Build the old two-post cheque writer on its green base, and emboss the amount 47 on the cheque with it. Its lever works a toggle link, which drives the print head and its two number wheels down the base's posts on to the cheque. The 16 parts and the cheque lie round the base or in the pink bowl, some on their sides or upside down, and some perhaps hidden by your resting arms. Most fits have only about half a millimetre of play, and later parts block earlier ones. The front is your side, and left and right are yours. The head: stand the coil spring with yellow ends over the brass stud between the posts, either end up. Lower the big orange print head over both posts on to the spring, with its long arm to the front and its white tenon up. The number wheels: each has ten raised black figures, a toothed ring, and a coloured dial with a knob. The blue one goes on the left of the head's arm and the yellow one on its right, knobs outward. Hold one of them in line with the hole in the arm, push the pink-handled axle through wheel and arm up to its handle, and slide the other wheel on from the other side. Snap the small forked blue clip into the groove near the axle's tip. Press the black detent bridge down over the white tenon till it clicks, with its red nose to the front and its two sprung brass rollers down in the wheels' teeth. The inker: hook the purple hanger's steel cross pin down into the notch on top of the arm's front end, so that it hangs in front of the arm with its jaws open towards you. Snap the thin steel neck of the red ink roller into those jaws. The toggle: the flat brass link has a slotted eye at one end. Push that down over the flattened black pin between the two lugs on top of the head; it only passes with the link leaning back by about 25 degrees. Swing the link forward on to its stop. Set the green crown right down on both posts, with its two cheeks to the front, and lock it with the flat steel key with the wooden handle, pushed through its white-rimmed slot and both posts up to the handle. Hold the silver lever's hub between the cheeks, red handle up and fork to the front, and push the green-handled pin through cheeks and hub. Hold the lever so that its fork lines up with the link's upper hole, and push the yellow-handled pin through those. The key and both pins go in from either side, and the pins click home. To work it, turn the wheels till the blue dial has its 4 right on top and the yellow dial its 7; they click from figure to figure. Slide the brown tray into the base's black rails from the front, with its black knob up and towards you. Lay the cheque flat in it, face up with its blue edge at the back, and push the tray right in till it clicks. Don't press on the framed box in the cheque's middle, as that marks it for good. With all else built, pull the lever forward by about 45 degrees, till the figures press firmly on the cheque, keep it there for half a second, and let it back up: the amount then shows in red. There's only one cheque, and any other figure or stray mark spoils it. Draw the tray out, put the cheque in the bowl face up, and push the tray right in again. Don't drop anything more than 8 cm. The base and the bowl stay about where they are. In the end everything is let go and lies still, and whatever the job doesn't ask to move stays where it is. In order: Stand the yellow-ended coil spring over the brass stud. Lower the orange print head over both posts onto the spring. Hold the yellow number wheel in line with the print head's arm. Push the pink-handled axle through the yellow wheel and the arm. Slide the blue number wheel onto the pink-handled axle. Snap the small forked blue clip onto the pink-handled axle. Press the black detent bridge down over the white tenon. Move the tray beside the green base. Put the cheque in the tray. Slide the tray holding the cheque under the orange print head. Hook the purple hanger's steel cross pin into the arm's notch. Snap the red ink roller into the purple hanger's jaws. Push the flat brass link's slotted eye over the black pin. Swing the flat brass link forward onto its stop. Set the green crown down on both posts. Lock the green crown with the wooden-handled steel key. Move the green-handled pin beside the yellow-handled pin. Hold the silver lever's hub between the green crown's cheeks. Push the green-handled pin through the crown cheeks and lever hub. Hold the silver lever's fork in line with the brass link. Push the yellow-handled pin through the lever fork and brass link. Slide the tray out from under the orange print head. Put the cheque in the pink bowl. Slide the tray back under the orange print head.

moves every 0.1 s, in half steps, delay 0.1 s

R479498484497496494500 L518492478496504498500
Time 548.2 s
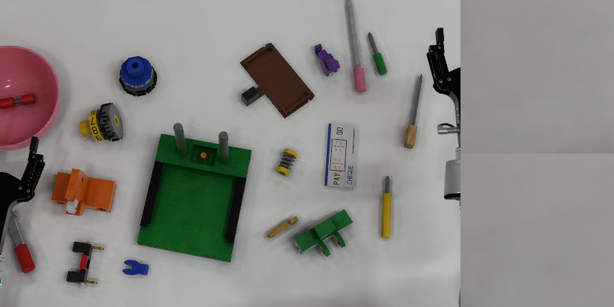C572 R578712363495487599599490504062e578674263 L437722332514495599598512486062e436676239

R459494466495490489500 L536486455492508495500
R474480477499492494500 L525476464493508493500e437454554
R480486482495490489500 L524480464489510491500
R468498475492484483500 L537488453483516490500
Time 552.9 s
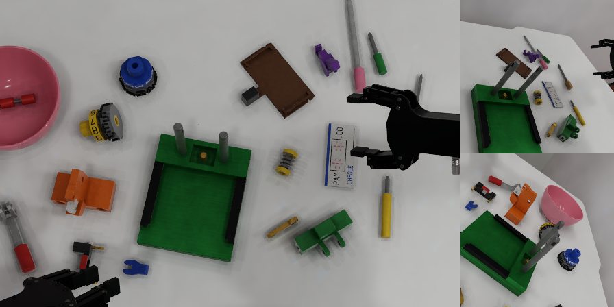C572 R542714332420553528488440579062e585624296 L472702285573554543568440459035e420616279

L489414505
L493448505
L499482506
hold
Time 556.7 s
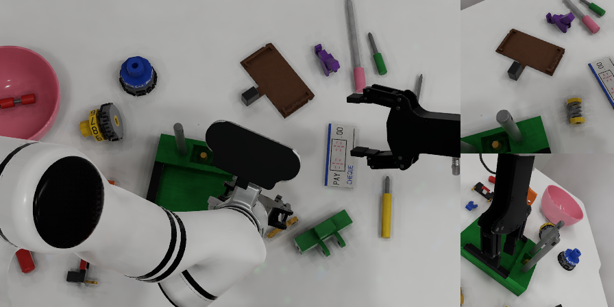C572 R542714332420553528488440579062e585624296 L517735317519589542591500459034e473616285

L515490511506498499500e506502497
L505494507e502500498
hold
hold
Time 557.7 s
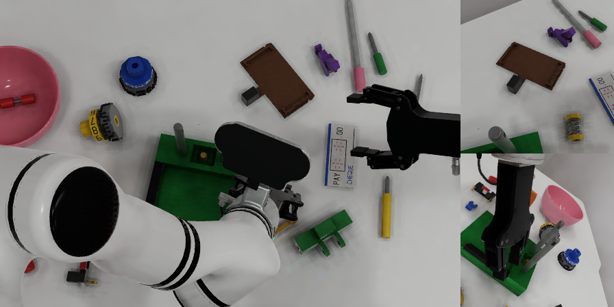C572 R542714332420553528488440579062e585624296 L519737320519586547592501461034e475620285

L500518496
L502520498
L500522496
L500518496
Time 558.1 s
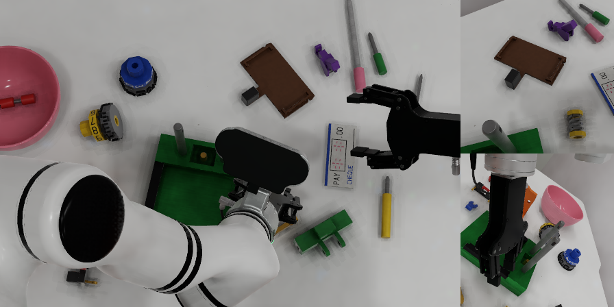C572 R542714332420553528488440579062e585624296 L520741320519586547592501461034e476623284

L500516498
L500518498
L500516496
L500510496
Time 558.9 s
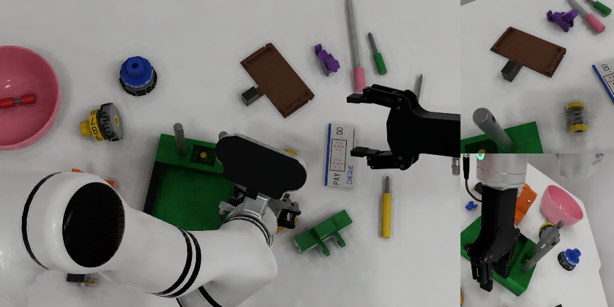C572 R542714332420553528488440579062e585624296 L519745319519587546592500461034e475628284

hold
L510510519
L517520534498500500500
L517522532
L512514517
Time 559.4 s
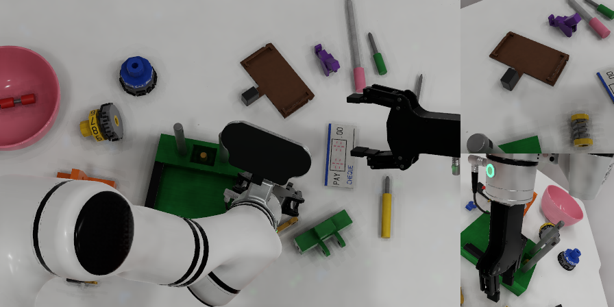C572 R542714332420553528488440579062e585624296 L521747324519587546592500461034e477630283

L509514511
L507518511498500500500
L505518509
L506516505
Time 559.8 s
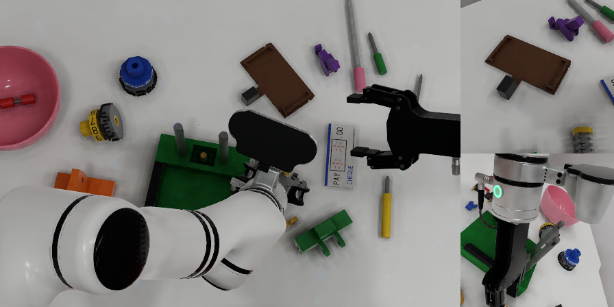C572 R542714332420553528488440579062e585624296 L523750328519587546592500461034e479633281

L506514505
L504510502e492518497
L502512502e490520499
L502514504
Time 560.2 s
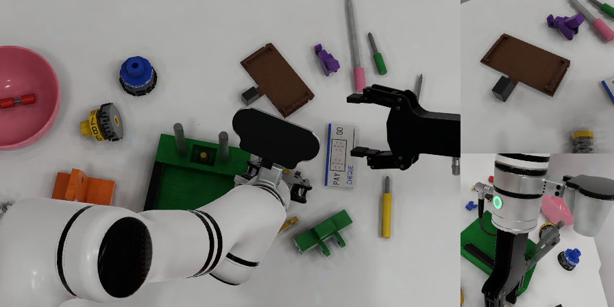C572 R542714332420553528488440579062e585624296 L524752329519587545592500461034e479636280

L502514502
L502508498498500500466
L500504498498500500466
L502502498498500500480
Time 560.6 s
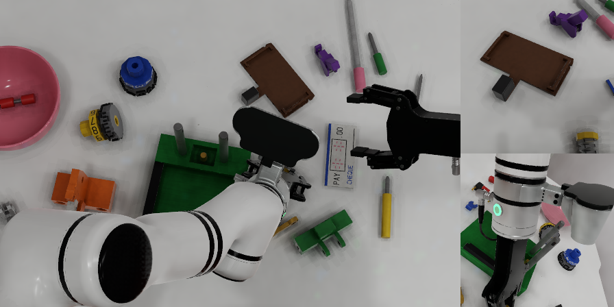C572 R542714332420553528488440579062e585624296 L524754330519587545592500461020e479638279

L502502498500500500482
L502500496500500500482
L502500496500502500482
hold
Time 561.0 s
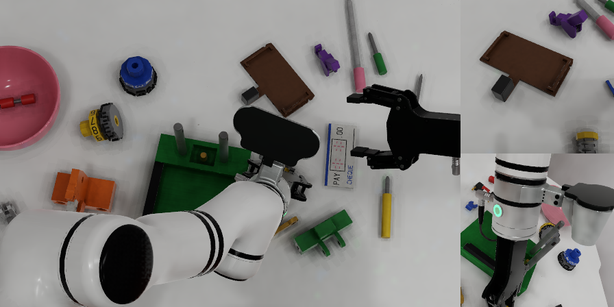C572 R542714332420553528488440579062e585624296 L524754330519587545592500461019e479638279

hold
hold
hold
L500480500
L500458500
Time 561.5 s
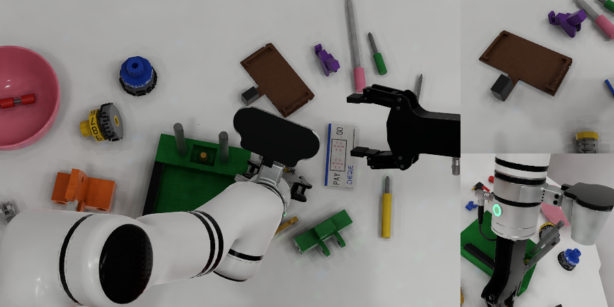C572 R542714332420553528488440579062e585624296 L524754329519588544592500461019e479637279

L497432506
L491420507
L489410509
L487406507
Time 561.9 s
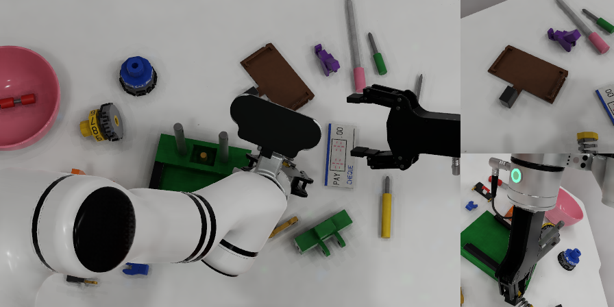C572 R542714332420553528488440579062e585624296 L523741328519588544592499461019e476624283

L487402507
L487402507
L493440507
L497478506
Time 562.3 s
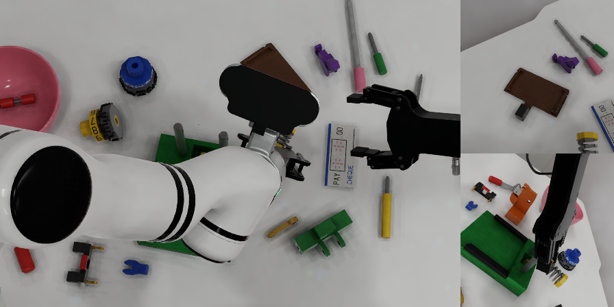C572 R542714332420553528488440579062e585624296 L521723329519587544592500461019e472609285

L498500498
hold
L500504496496498498490e498500500
L502514474489494493490e492504503
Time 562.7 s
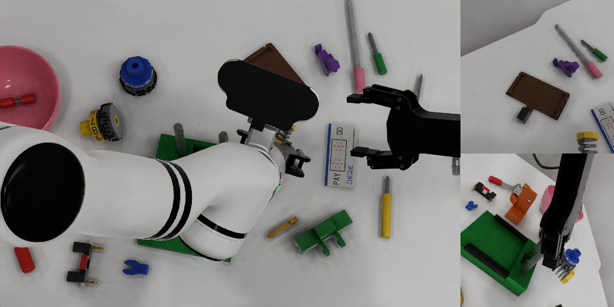C572 R542714332420553528488440579062e585624296 L520722329520588544592499461019e472607285

L505528444477488486490e481510506
L512538413464482478490e471516509
L524538394453474469490e461522512
L537526381445468463490e451526511
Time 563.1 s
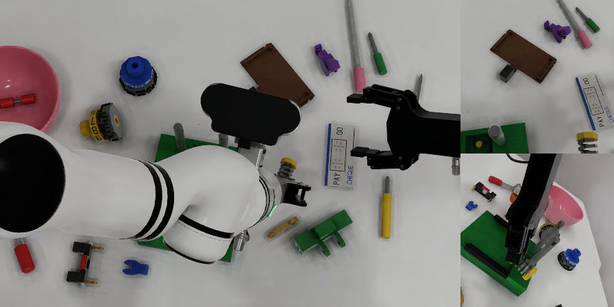C572 R542714332420553528488440579062e585624296 L522728315527592528594481473019e467609286

L550506376442462456490e443530511
L563482383438452450490e437532508
L571456404437446448490e433536504
L574432439437440444490e428540499
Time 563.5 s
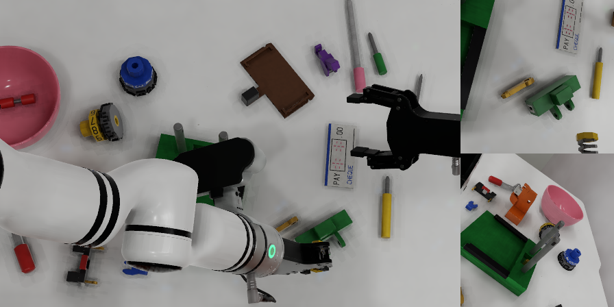C572 R542714332420553528488440579062e585624296 L534728290553585501584448516019e456615288

L566414478439430442490e426540493
L546406518443426444490e425540487
L522408562447418449490e423544481
L489422595446414453490e424544475
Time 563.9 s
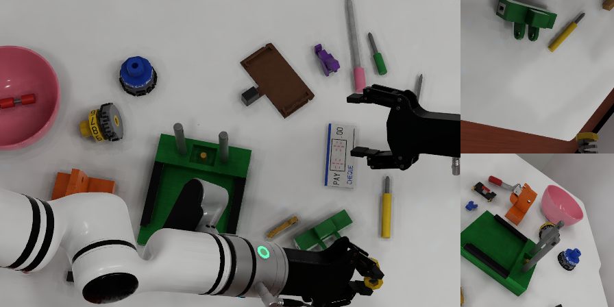C572 R542714332420553528488440579062e585624296 L546710287582557505536442573019e441624287

L453442616452412457490e429540469
L420466623457414464490e433538466
L392490618461416470490e437536462
L370512602464420478490e443532460
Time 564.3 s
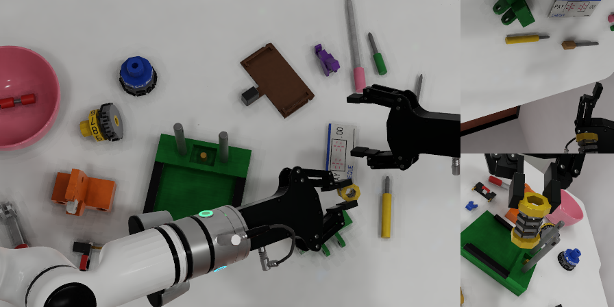C572 R542714332420553528488440579062e585624296 L535699310582539542468471590019e427632281

L360528581467424485490e449526461
L360538559471432489490e457524464
L372540536475444492490e465518467
L392538520480456496490e471514471
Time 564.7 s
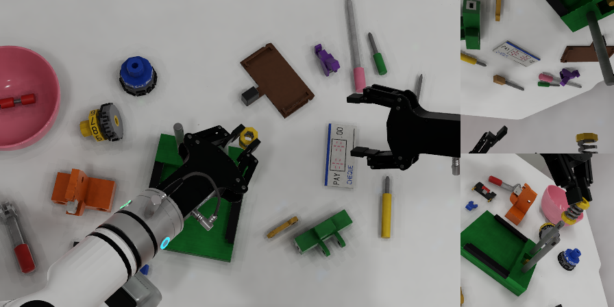C572 R542714332420553528488440579062e585624296 L508705326557544569424495565019e417637273

L419528510486468499490e480510478
L451516503492480499490e489506487
L480506502498492500490e496502496
L496502502
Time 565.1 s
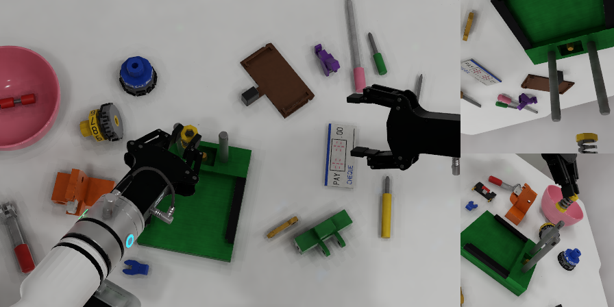C572 R542714332420553528488440579062e585624296 L494710328543550575413501549019e414639269

hold
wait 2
L504530500
L510560501
L511556495
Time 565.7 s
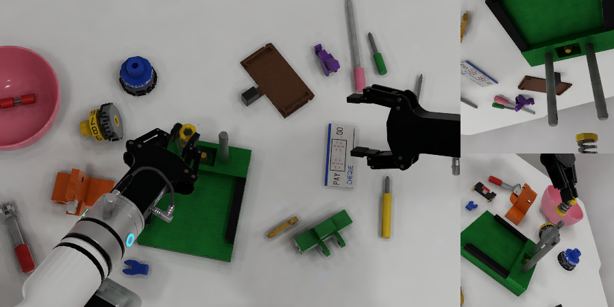C572 R542714332420553528488440579062e585624296 L493713329542549576412500548019e415641269

L513554495
L512564499
L511556495
L512548501498498500490
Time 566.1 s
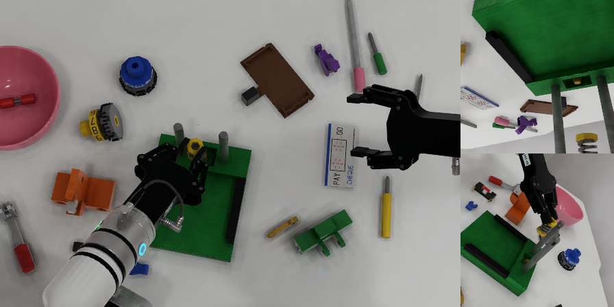C572 R542714332420553528488440579062e585624296 L495726328542550576412500548019e419650266

L510550505
L510546503500498500490
L506526501
L503516508500494500490
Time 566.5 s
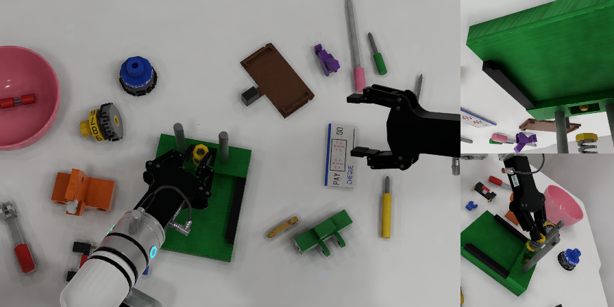C572 R542714332420553528488440579062e585624296 L497734329541550576412500547019e423657264

L500514518500490498490
L502514518500490498490
L501510512500494500490
L501508506498496500490
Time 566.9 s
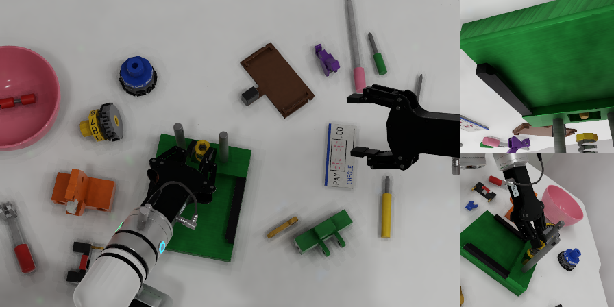C572 R542714332420553528488440579062e585624296 L497737332537550579409501542019e427659263

L499510506
L501512506500498500490
L501514506
L502512502500496500490
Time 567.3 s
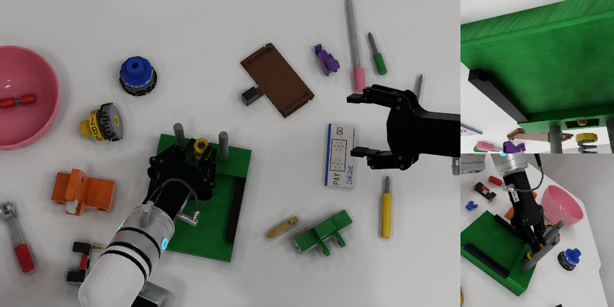C572 R542714332420553528488440579062e585624296 L496740334535550579408501540019e428661263

L502508500
L502502500
hold
hold
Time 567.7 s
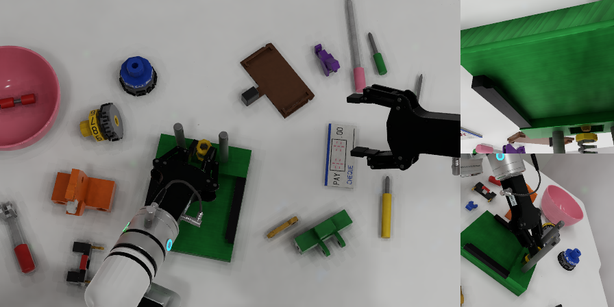C572 R542714332420553528488440579062e585624296 L497741334534550579408501539019e430662263

hold
L498502502
L498504500500498498490
L498508498
L502510498
L502510498
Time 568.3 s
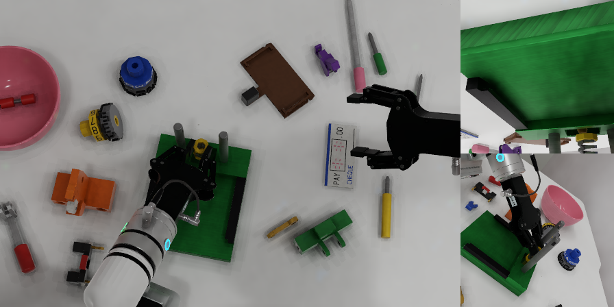C572 R542714332420553528488440579062e585624296 L496742334533550580407501538019e430663262

L504510496
L502514496
L500518496
L501520494
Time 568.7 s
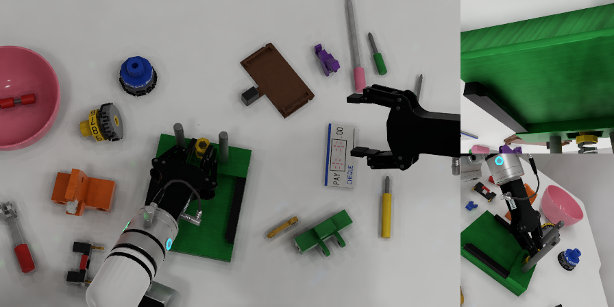C572 R542714332420553528488440579062e585624296 L497743335534549580408501538019e431664262

L501520494
L499514494
L499510494
L499510494
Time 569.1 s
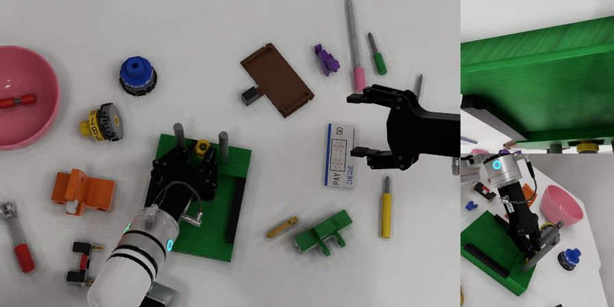C572 R542714332420553528488440579062e585624296 L497744335534549581408501538019e432665261

L499510494
L499508494
L499508494
L499508494
L499508494
L499502494
L499496494
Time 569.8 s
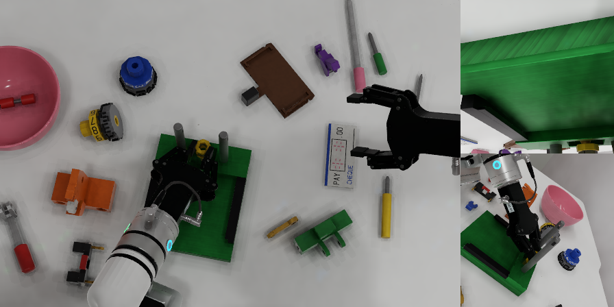C572 R542714332420553528488440579062e585624296 L497744335534548581408501538019e432664261

L499494494
L499494494
L499494494
L498492496
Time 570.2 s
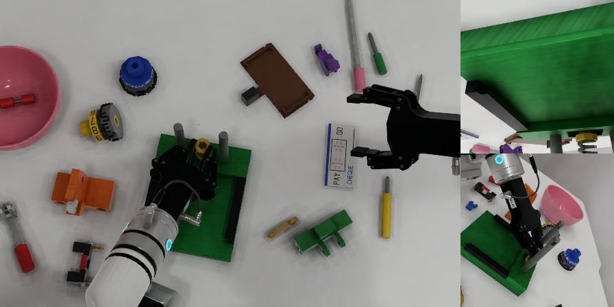C572 R542714332420553528488440579062e585624296 L497742334534549580408501538019e431663262

L500492500
L500496502
hold
hold
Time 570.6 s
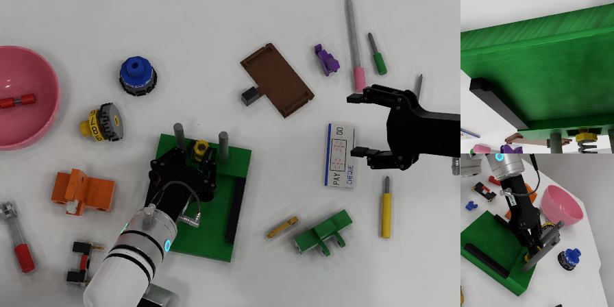C572 R542714332420554528488440579062e585624296 L496741334534550580408502538019e430663262

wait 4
L500502502
L500506502
L500508500
L502510496
L502512496
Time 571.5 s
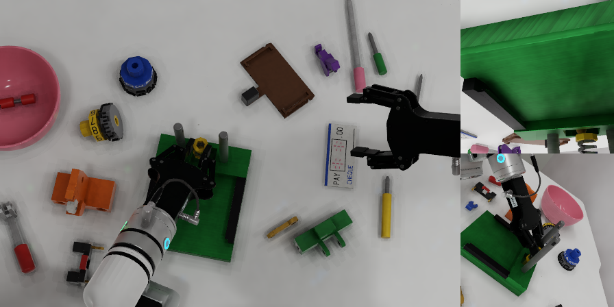C572 R542714332420554528488440579062e585624296 L496742335534549580407501538019e430663262

L502514496
L501518494
L501522490
L501524490
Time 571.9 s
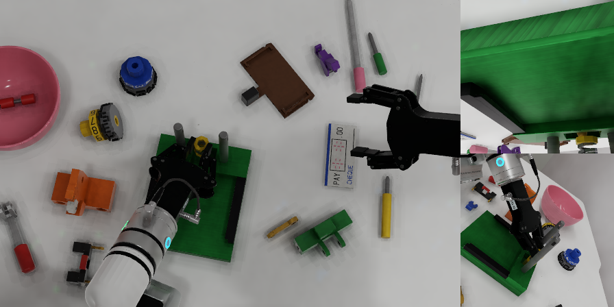C572 R542714332420554528488440579062e585624296 L496743335534548581407501538019e431664262

L501518490
L501514490
L501512490
L501512490
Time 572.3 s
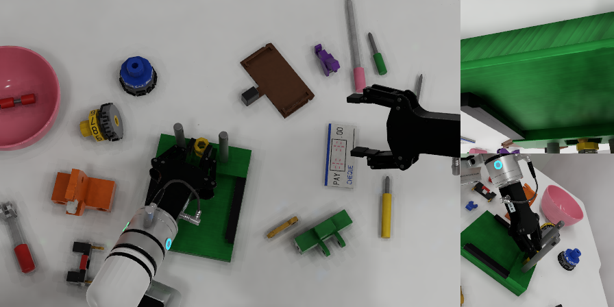C572 R542714332420554528488440579062e585624296 L496744335534548581407501538019e432664261

L501512490
L501512490
L501510490
L501510490
L500500500500500500490
hold
L500500498
L498500496
L499500494
L499500494
L497502494
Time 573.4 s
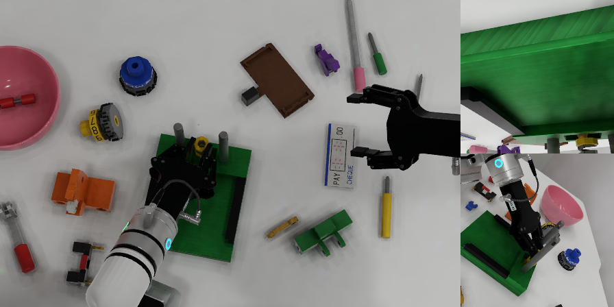C572 R542714332420554528488440579062e585624296 L496743335534547581407501538019e432664261

L497504494
L497504494
L497506494
L498506496
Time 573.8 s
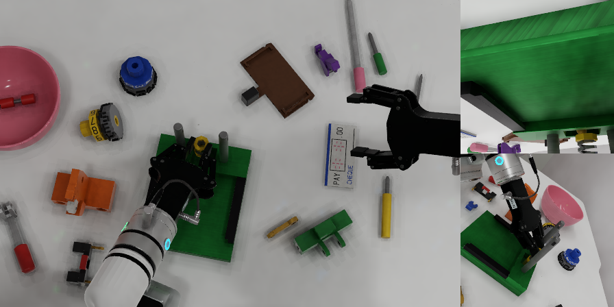C572 R542714332420554528488440579062e585624296 L496742335534547581408501538019e431664261

L498506496
L498506496
L498506496
L498506496
L501500492496500500490
L503494490494502501490
L503494494
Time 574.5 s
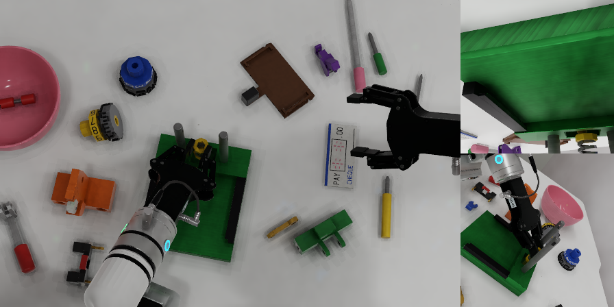C572 R542714332420554528488440579062e585624296 L496742334534549580408501538019e431663261

L502494502
L502496502
L502496502
L502496502
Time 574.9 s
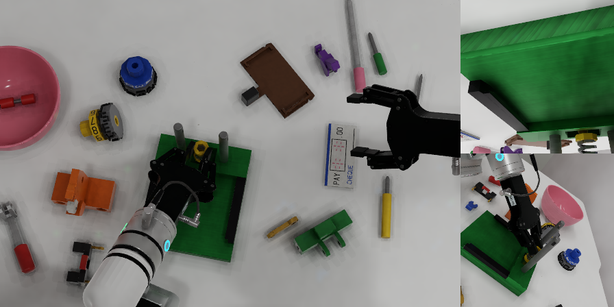C572 R542714332420554528488440579062e585624296 L496741334534550579408501538019e430662263

L502496502
L502496502
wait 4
L504502502494498501490
L508504503485498505490
L506500503490498503490
hold
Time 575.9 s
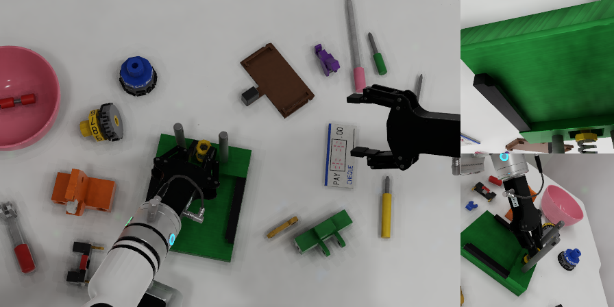C572 R542714332420554528488440579062e585624296 L497742334532555577407501538019e430660265

L498506500
L498508500
L500510498
L500500500
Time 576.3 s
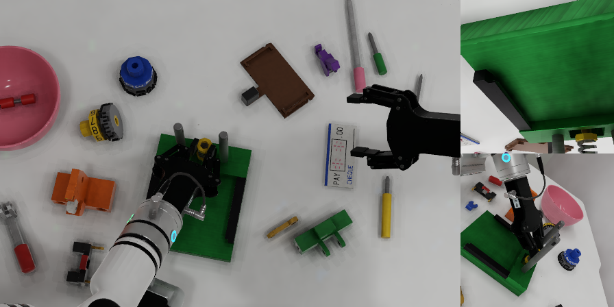C572 R542714332420554528488440579062e585624296 L497742334532555577407501538019e431660266

L500500500
hold
hold
hold
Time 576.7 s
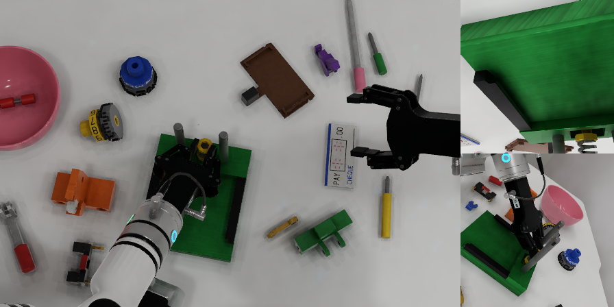C572 R542714332420554528488440579062e585624296 L497742334532556577407501538019e431660266

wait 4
L496498500
L494494497
L494496499
L496498500
hold
hold
